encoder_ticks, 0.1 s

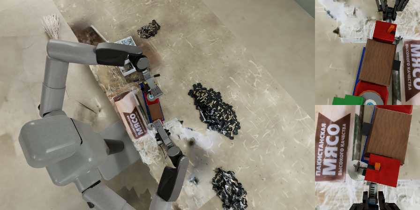R joints 95 68 -90 -105 44 38 65, 398 -154 120, 6 55 -83, 99 -12 0, 16. L joints -128 24 127 -77 -66 28 -69, 475 55 180, -1 -33 -94, -100 7 -1, 0. Camera 336 -203 1046, 15 20 -97, 83 -56 1
3134,2821,1026,856,2553,2476,2792,16,594,2320,3496,1176,1299,2361,1265,0

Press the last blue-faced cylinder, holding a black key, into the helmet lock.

3133,2811,1026,863,2555,2476,2789,0,594,2320,3496,1176,1299,2361,1265,0
